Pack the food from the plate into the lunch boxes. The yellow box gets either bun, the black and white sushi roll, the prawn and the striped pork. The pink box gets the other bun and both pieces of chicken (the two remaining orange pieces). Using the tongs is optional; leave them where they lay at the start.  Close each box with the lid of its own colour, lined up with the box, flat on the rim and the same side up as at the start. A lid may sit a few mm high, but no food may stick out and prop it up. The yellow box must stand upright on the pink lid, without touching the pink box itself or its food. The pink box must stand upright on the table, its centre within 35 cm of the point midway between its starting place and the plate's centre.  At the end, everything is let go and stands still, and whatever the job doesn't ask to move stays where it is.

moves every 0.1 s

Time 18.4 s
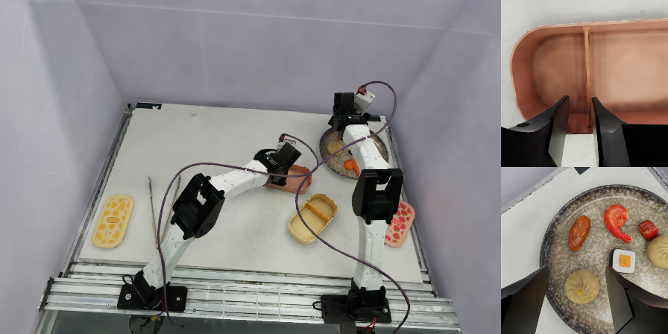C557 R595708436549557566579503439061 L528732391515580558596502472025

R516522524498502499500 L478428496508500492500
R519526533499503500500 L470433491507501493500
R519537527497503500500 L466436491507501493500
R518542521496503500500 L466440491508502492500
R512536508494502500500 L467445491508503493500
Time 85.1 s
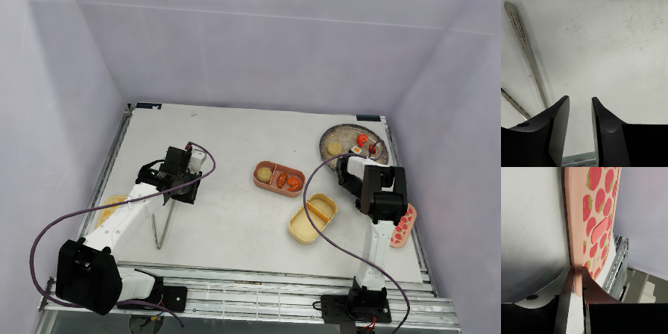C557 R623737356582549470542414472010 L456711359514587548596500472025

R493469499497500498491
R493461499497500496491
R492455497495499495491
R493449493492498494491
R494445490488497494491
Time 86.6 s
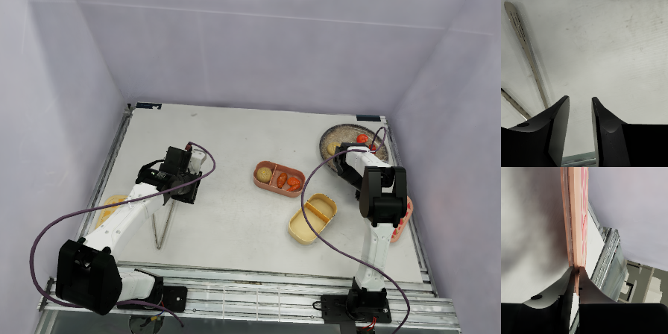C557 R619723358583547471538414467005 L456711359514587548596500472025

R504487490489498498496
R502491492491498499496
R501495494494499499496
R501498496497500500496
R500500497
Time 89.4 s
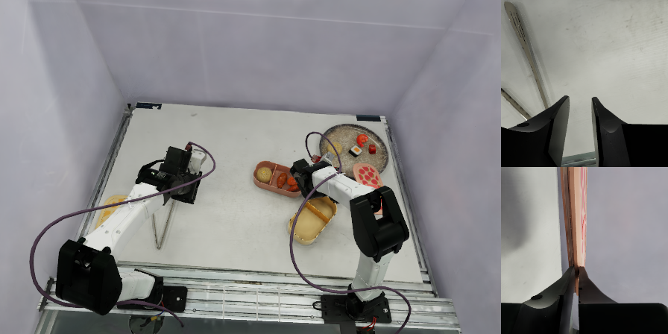C557 R593706366587531538532405504005 L456711359514587548596500472025

R464488522507477494496
R464487523508479495496
R463488522507479496496
R462489520507480497496
R458488519507479498496
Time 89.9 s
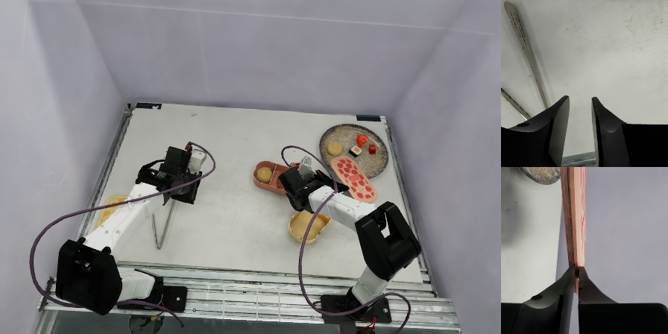C557 R580704369573527562525404512005 L456711359514587548596500472025

R454488519507478499496
R450490518507477501496
R447491518506476502496
R445494518504475504496
R443496517503475505496
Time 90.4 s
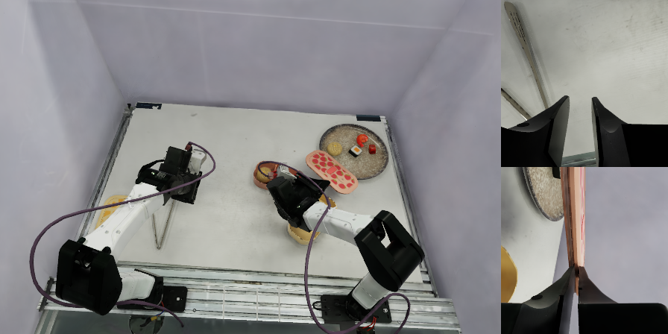C557 R564703372554524581517403517005 L456711359514587548596500472025

R443498516501475506496
R442500515500475506496
R442505514499475506496
R444508513498477505496
R455509512499482505496
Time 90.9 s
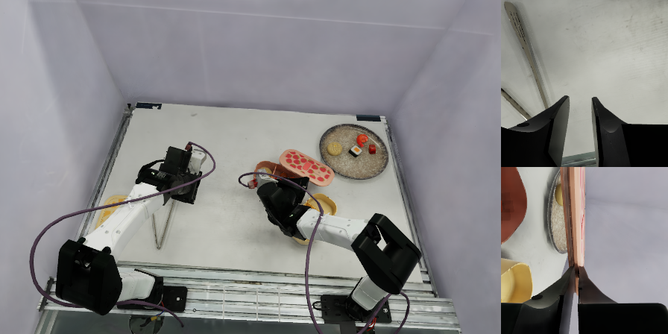C557 R547703374531528591513404525005 L456711359514587548596500472025

R459513511499484504496
R462513512499486505496
R463512511500486505496
R465511510500487506496
R470506510501490506496
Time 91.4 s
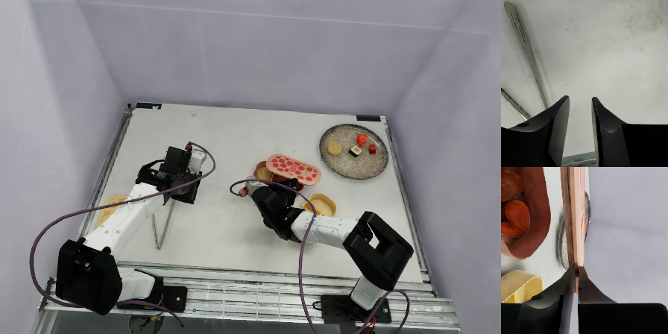C557 R539708375519532593508405531005 L456711359514587548596500472025

R474507510501491506496
R477507509501492506496
R477508509502492506496
R478509509502492506496
R478510508502492506496
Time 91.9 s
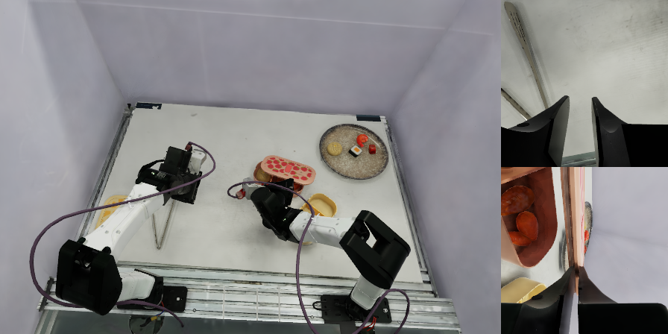C557 R536710376514534593507406533005 L456711359514587548596500472025

R479512507501492505496
R482511506501493505496
R484509506501495505496
R486506506502496505496
R486505506502496505496
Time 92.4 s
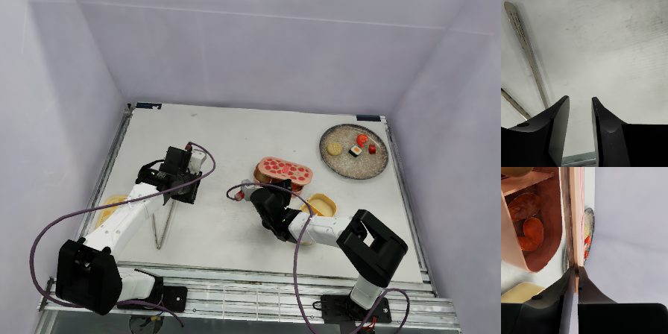C557 R535711376511535593506406534005 L456711359514587548596500472025

R486505506502496505496
R486505506502496505496
R488503505502497505496
R490499504503498505496
R493494503503499505496
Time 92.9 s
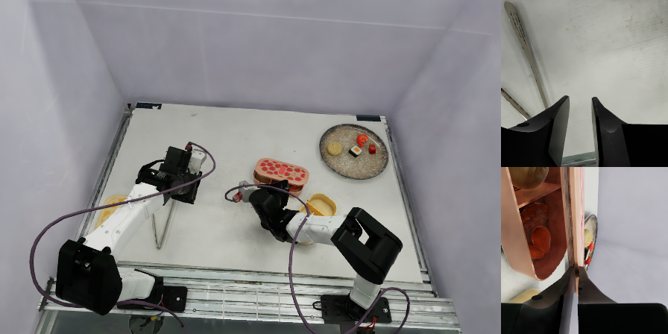C557 R532714377508535593507406535005 L456711359514587548596500472025

R495494503503499504496
R498496502
R500498501
hold
hold
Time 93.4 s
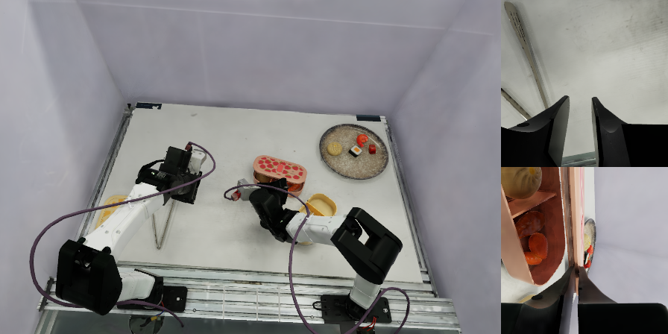C557 R531712378506533594510406532005 L456711359514587548596500472025

R502501500
R502501499
R502501499
R502501499
R502501499
R502501500
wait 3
R502503500503501498496
R502506500506502498496
R502509500506502498496
R501509501506503499496
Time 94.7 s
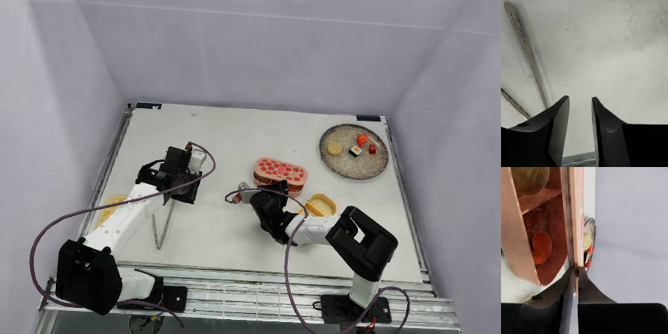C557 R532716377507532595506405531005 L456711359514587548596500472025

R499505501505502501496
R498499501505502502496
R498501500504502502496
R499503500503502502496
R499506499503502501496
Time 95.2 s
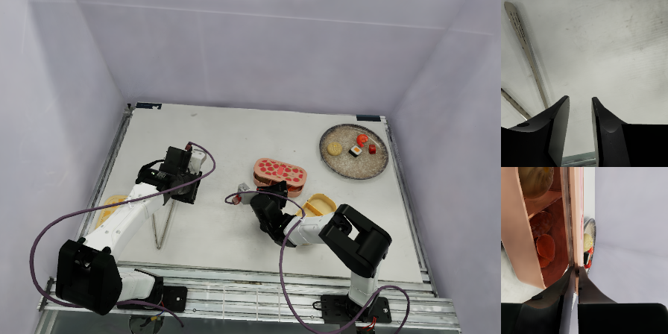C557 R531718378507530595507405529004 L456711359514587548596500472025

R500506499
R500504499502502501496
R499501499502502501496
R499499499503502501496
R499499499503502501496
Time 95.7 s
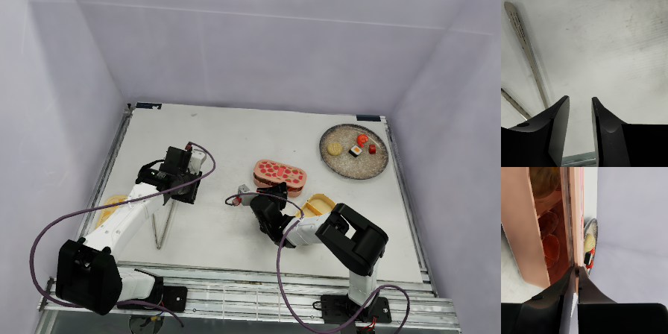C557 R531720378507530595507405529004 L456711359514587548596500472025

R499499499503502501496
hold
hold
hold
hold
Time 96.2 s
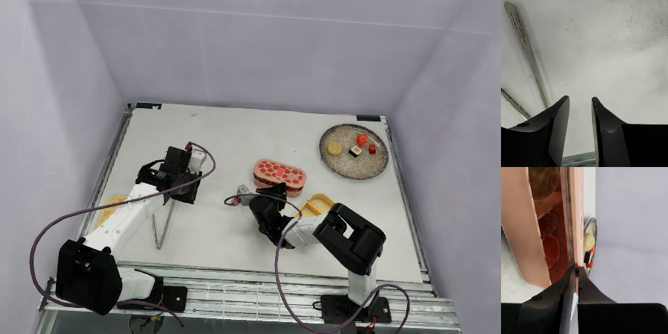C557 R531720378508528596508404527004 L456711359514587548596500472025

hold
hold
hold
hold
hold
R500500500499499500514
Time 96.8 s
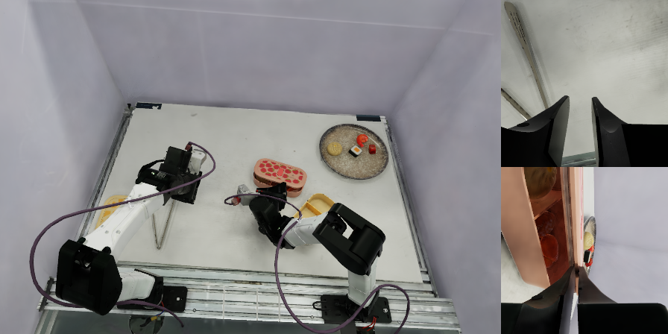C557 R531719378509527596508404526005 L456711359514587548596500472025

R500500500499499500506
R500500500499499500505
hold
hold
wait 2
R500509500498499500500
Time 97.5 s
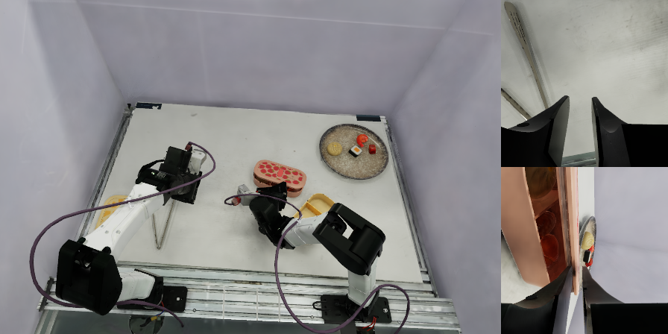C557 R531719378509527596508404526010 L456711359514587548596500472025

R500517499496499499500
R502521500490500501500
R503524501483501503500
R503520502478501506500
R501509505477502509500
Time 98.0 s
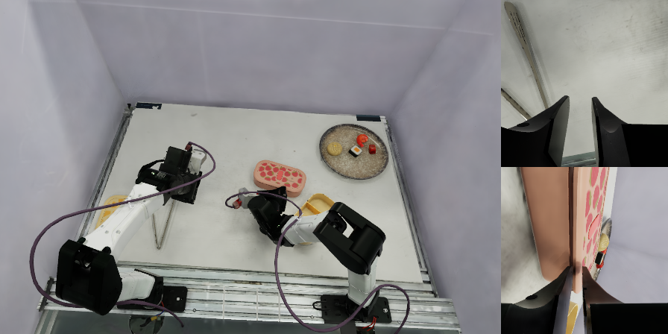C557 R532726377507541591507409540010 L456711359514587548596500472025

R500499505477502511500
R501499503475502511500
R500497503476502511500
R499494505478502511500
R499495503484502508505
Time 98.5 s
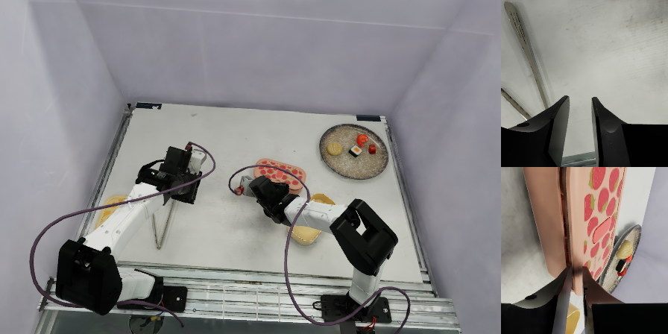C557 R532725380504563578517423561011 L456711359514587548596500472025

R500496501490501506505
R499498496494501504500
R497496495497501504500
R495493494499501504500
R493490492500501504500
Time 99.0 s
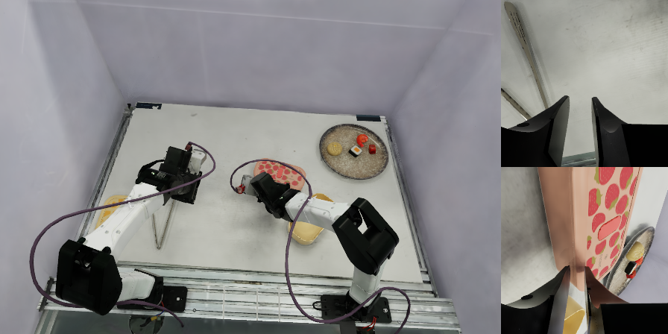C557 R533727378503569573519428567015 L456711359514587548596500472025

R493486491500501504500
R492484489501501504500
R493479490501501503500
R495476491501502503500
R498479495501502502500
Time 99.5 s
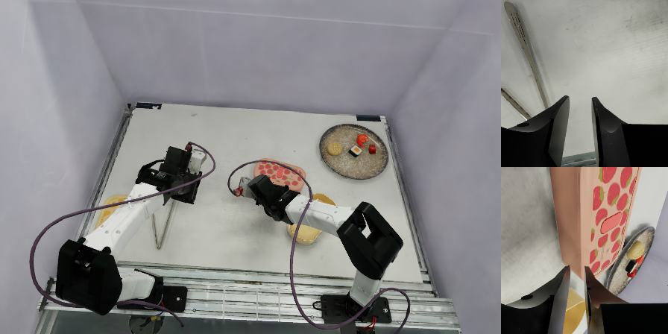C557 R531724374502570572518429568015 L456711359514587548596500472025

R498481499502503502500
R497484502502503503500
R496485503503503503500
R496485503503502503500
R496485504503502503500
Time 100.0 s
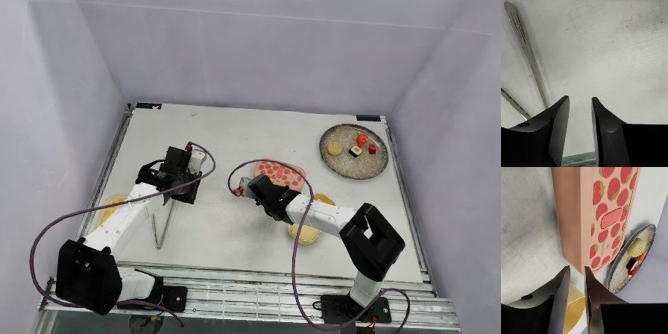C557 R531723374502570571519430569015 L456711359514587548596500472025

R496486503503502503500
R498489502503502502500
R500494501
hold
R501502500
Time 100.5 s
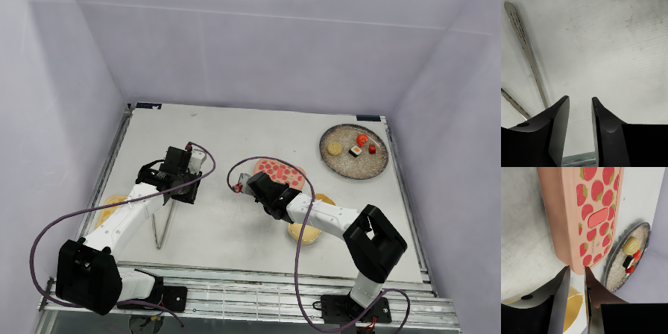C557 R530719374502568573522428566015 L456711359514587548596500472025

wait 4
R500502500
hold
hold
hold
R499498498499502501500
R499494496498505502500
R501493495497508504500
R503494495497511505500
